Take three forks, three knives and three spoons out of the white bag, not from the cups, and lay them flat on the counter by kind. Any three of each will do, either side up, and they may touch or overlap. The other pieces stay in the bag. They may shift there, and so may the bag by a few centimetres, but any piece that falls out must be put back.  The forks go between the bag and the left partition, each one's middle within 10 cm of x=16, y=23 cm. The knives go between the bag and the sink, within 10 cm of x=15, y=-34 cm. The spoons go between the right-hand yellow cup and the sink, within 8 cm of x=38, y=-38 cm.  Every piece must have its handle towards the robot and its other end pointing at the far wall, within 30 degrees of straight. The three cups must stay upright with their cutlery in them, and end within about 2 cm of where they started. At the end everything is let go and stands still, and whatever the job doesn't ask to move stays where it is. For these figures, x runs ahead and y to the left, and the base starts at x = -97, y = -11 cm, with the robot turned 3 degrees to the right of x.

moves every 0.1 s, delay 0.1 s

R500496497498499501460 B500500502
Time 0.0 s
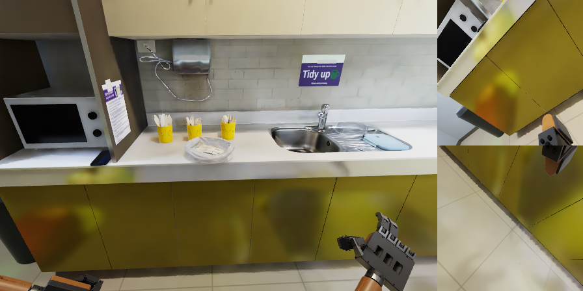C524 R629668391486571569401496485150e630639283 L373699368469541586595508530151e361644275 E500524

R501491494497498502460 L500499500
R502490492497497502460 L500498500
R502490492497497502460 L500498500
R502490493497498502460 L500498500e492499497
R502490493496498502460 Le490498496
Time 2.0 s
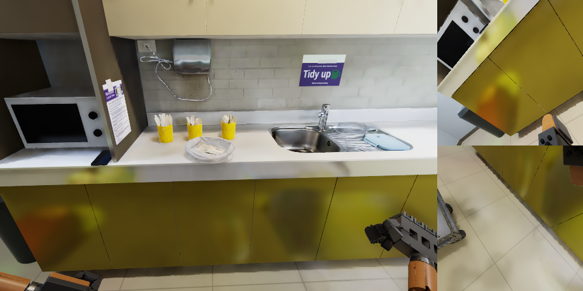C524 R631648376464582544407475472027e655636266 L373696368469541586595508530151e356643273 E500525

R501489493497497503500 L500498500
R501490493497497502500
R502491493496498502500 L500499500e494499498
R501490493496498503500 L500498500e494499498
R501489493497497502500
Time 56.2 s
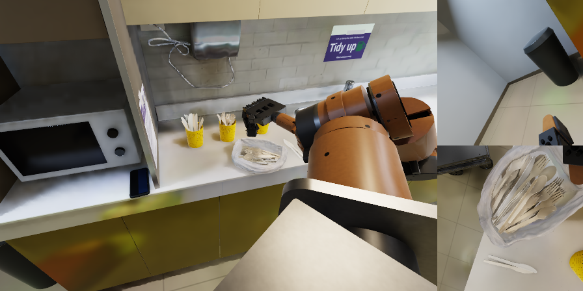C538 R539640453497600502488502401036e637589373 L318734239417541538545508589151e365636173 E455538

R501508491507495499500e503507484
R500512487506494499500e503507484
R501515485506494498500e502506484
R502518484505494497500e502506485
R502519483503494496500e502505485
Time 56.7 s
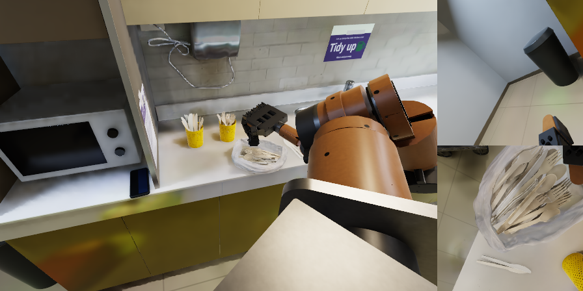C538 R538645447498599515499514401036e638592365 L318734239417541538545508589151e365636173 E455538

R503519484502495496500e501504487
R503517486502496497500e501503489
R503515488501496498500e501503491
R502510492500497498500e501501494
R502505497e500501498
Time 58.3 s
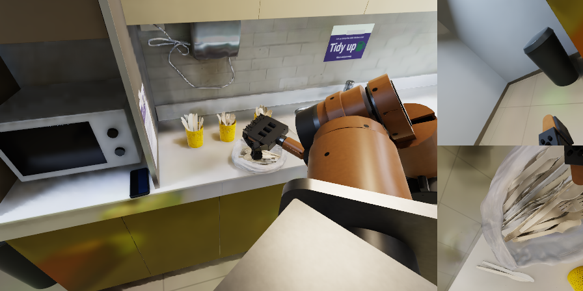C538 R540655440501598519508519402023e639595359 L318734239417541538545508589151e365636173 E455538

R505510499502500500500
R503506499
R502505499501500500500
R503507500502500500500
R503507500
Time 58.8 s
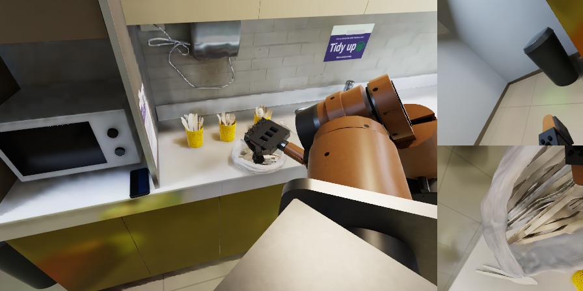C538 R542659439501598522508522403024e638596359 L318734239417541538545508589151e365636173 E455538

R502506499501500500500
R502505499502500500500
R502505499
R502505499
R502503500
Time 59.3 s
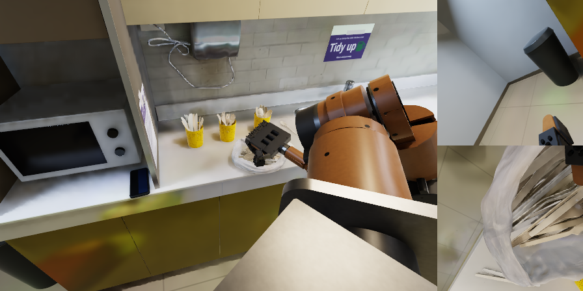C538 R543662439501597525508524403024e637597359 L318734239417541538545508589151e365636173 E455538

R501502500
R500503500
R499504500
R500503500
R500502500
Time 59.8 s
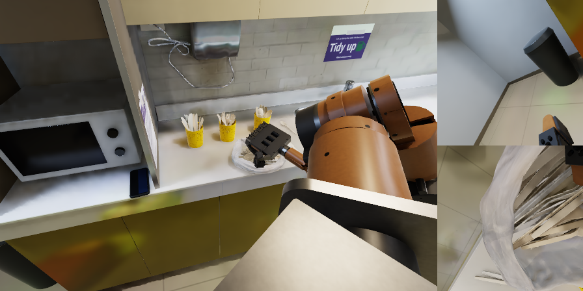C538 R544663439501597525508524403023e637598359 L318734239417541538545508589151e365636173 E455538

R500502500
R500503500
R500502500
R499502499
R500502499
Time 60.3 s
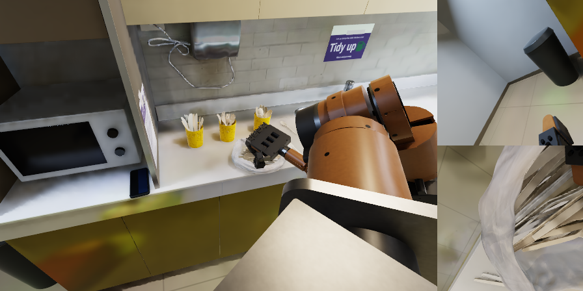C538 R544665439501597525508524403023e637598359 L318734239417541538545508589151e365636173 E455538

R500502500
hold
R500502500
R500502500501500500494
R500502500501500500494
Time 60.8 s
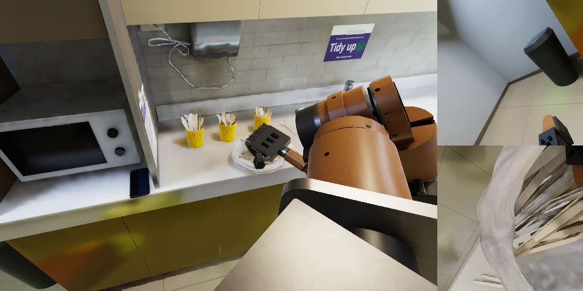C538 R544665439501597525508525403021e636599359 L318734239417541538545508589151e365636173 E455538

R500502501501500500490
R500501502500500500491
hold
hold
hold
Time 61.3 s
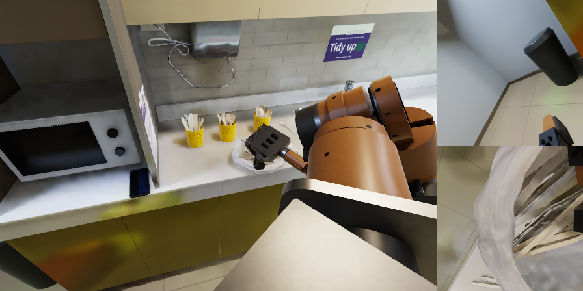C538 R544666440501597525508525404004e636599359 L318734239417541538545508589151e365636173 E455538

hold
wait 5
R500499500
R500498500
R500496500
R500495500
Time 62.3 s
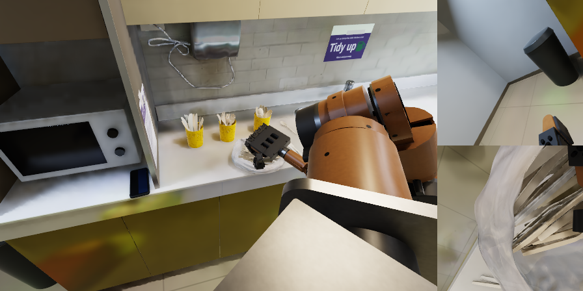C538 R544665440501597525508525404004e636599359 L318734238417541538545508589151e365636173 E455538

R501493500
R501490500
R500489500
R500489500
R500493500
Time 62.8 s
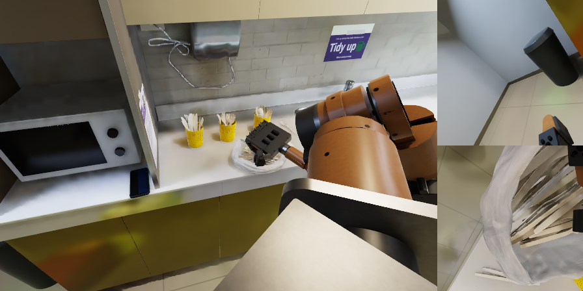C538 R544661440501597525508525404004e638597359 L318734238417541538545508589151e365636173 E455538

hold
hold
hold
R500496500500500500523
R500492500500500500523
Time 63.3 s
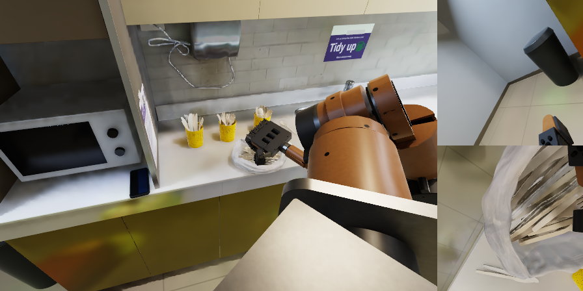C538 R544659440501597525508525404011e638596359 L318734238417541538545508589151e365636173 E455538

R500495500500500500507
hold
hold
hold
hold
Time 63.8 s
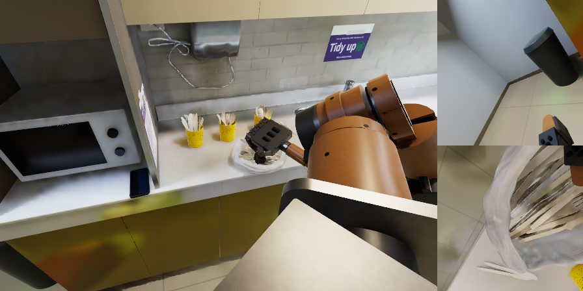C538 R544658440501597525508525404026e639594359 L318734238417541538545508589151e365636173 E455538

R500497501e500499501
R500491505500500502500e502494506
R499484509499501503500e503487514
R498478511499501504500e504480521
R496473512498500505500e503473526
R495471513497500505500e502468530
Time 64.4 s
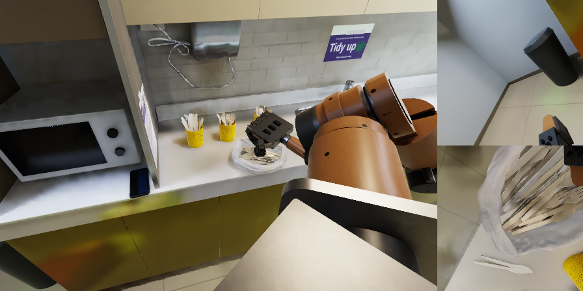C538 R543650444496597524505524403026e640588366 L318734238417541538545508589151e365636173 E455538

R493471514496501505500e499463533
R492473513494501504500e495460536
R491477510493501503500e490458537
R491483509492502502500e485458537
R492490507492503500500e480459536
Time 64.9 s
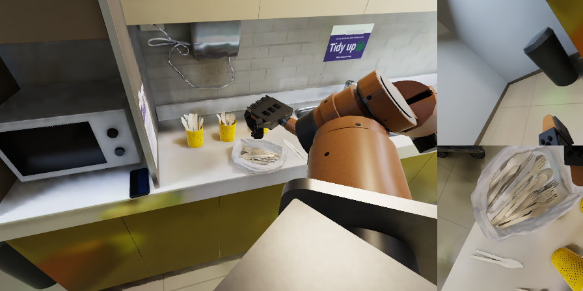C538 R539636451488598514500514401026e637568383 L318734238417541538545508589151e365636173 E455538

R494495506492504498500e476461534
R496500503491504497500e474464531
R498504501492505496500e472468527
R501507501493505495500e471474524
R502509500494504495500e474478520
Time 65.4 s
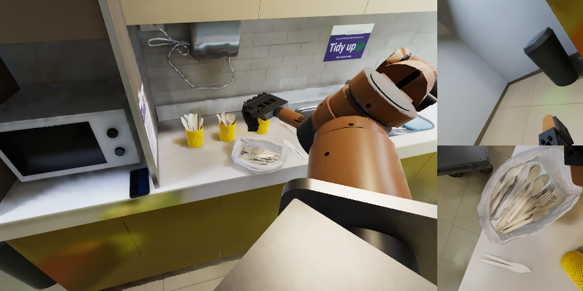C538 R538635454492600499491498400026e624549400 L318734238417541538545508589151e365636173 E455538

R504508499496504495500e477483516
R503506499497503496500e483488511
R502504499498501497500e490493506
Re496498502
hold
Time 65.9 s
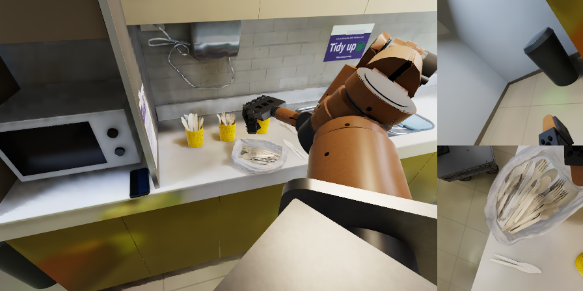C538 R539638454499600493485493401026e615542406 L318734238417541538545508589151e365636173 E455538

hold
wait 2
R501502500501500500500e501504500
R504506500504498499500e505512498
R507511499507496498500e509521497
R506516497510494498500e509530496
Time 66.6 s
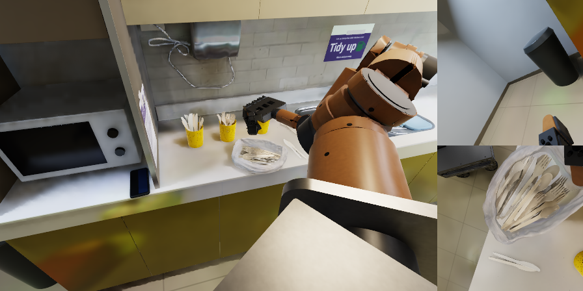C538 R540640454501600497488498401026e616546406 L318734238417541538545508589151e365636173 E455538

R500521492511491498500e507537496
R492523486512489499500e504541497
R486523482511489500500e500542498
R482520480510489500500e496537499
R482515482508490500500e494529500
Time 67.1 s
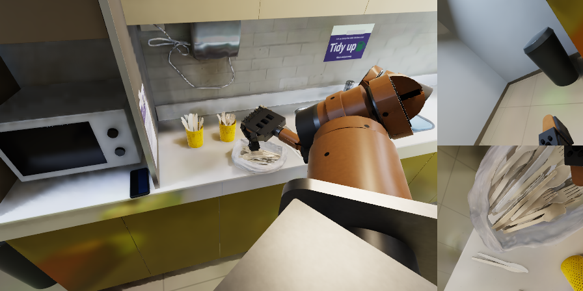C538 R538651447502598519506519402026e619564404 L318734238417541538545508589151e365636173 E455538

R487509488504494500500e496517500
R495503496e498507500
hold
hold
hold
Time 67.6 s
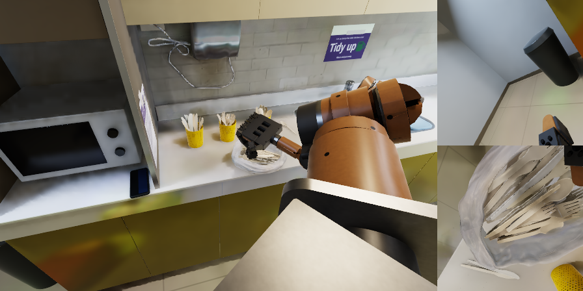C538 R534654443500597524513524404026e617572404 L318734238417541538545508589151e365636173 E455538

hold
R501505500501500501500
R503509499
R503508499501500500500
R502507500501500501500
R502507500501500501500
R502507499
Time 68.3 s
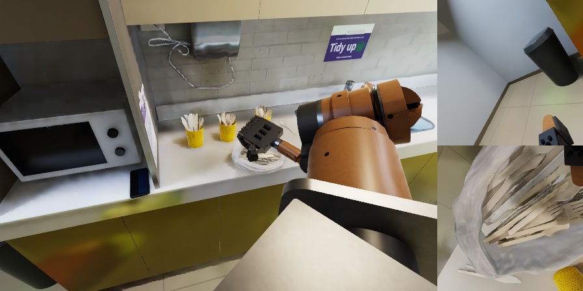C538 R535658443499597526513526404026e618576402 L318734238417541538545508589151e365636173 E455538

R501505499501500500500
R501505500
R502505500501500501500
R502505499
R502505499
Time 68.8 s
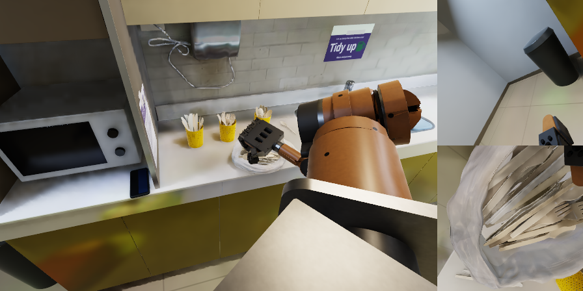C538 R536660443498596528512528405026e618579401 L318734238417541538545508589151e365636173 E455538

R501504500
R501504500
R500504500
R500504500
R500503500
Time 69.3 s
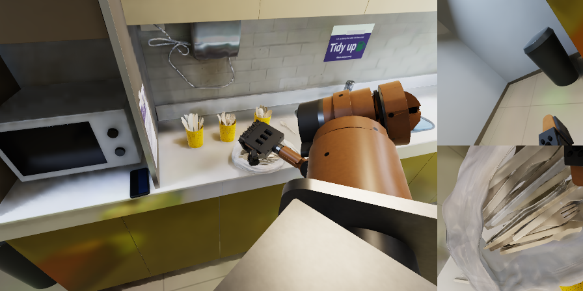C538 R536663443498596528512528405026e618581400 L318734238417541538545508589151e365636173 E455538

R500502500
R500502500
R500503500
R500502500
R500502500
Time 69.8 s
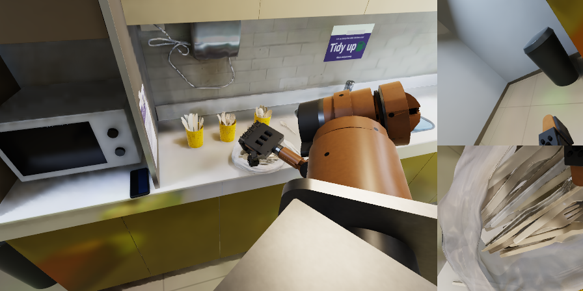C538 R536664443498596528512528405026e618582400 L318734238417541538545508589151e365636173 E455538

R500502499
R500502499
R500502500
R500502500
R500502500502499501491
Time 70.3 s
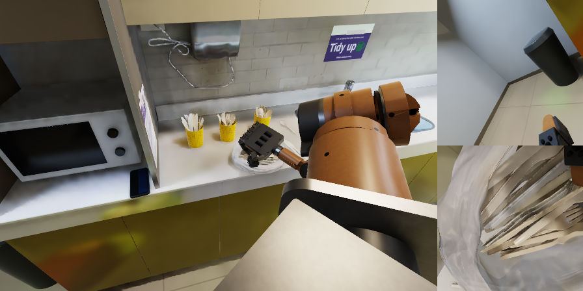C538 R536665443498596528512528405026e618583400 L318734238417541538545508589151e365636173 E455538

R500501501504499501491
R500501502502500500490
R500501502500500500491
hold
hold
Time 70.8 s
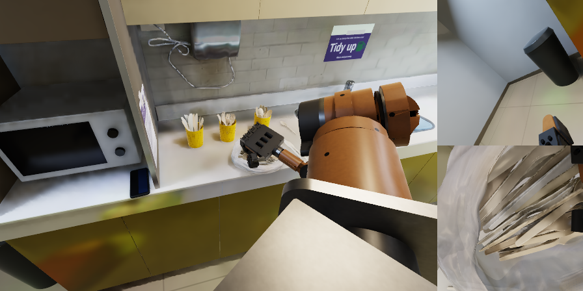C538 R536665443497595531513531406004e617585399 L318734238417541538545508589151e365636173 E455538

hold
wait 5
R500499500
R500498500
R500496500
R500496500
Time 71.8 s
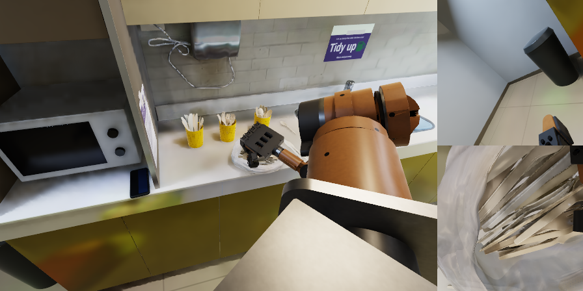C538 R536665443497595531513531406005e617584399 L318734238417541538545508589151e365636173 E455538

R500493500
R500489500
R500488500
R500489500
R500494500
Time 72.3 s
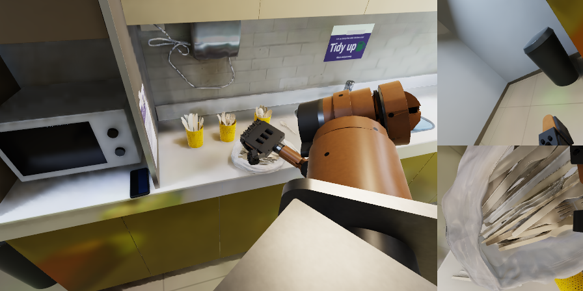C538 R536660443497595531513531406005e618581400 L318734238417541538545508589151e365636173 E455538

hold
hold
hold
R499498503500500500522
R497497507500500500522
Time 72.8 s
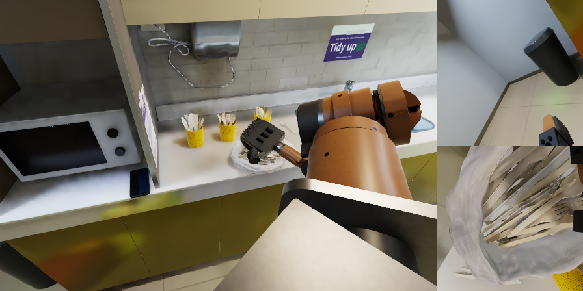C538 R536659444497595531513531406012e618580401 L318734238417541538545508589151e365636173 E455538

R497497507500500500507
R498497506
R498497506
R498497505
R498498505
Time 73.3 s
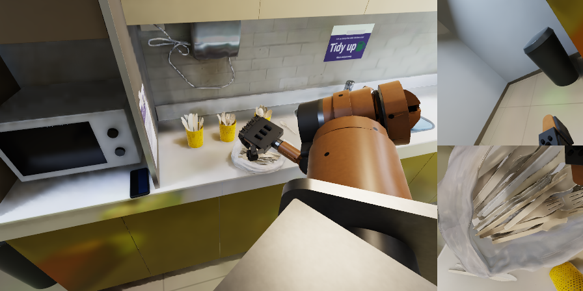C538 R535658447497595531513531406027e617578402 L318734238417541538545508589151e365636173 E455538

R498498504
R498498504
R498498504
R499498504
R499499503
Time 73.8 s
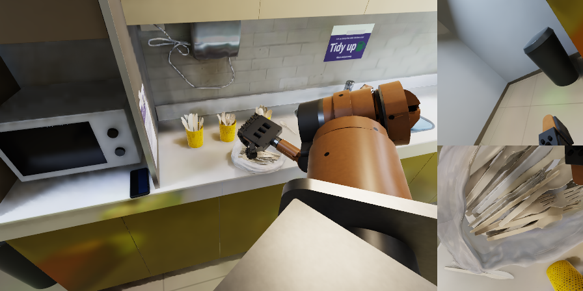C538 R534657449497595531513531406027e617577403 L318734238417541538545508589151e365636173 E455538

R499499502
R499499502
R499499502
R499499502
R499499502
